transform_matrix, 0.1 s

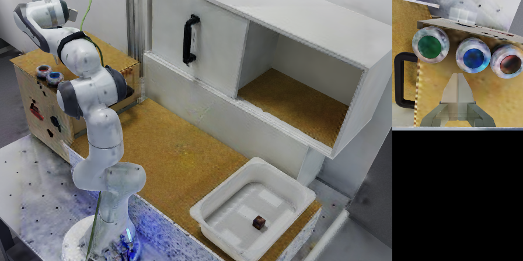R 167 519 321, 5 1 -100, -22 97 -1, 0. Camera -619 -875 1287, 59 48 -65, 67 -74 7
matrix: -0.973 -0.223 0.050 0.167 -0.223 0.975 0.005 0.519 -0.050 -0.006 -0.999 0.321; gripper: 0.000

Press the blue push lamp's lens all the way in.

matrix: -0.982 -0.191 0.005 0.160 -0.191 0.982 -0.002 0.543 -0.004 -0.002 -1.000 0.301
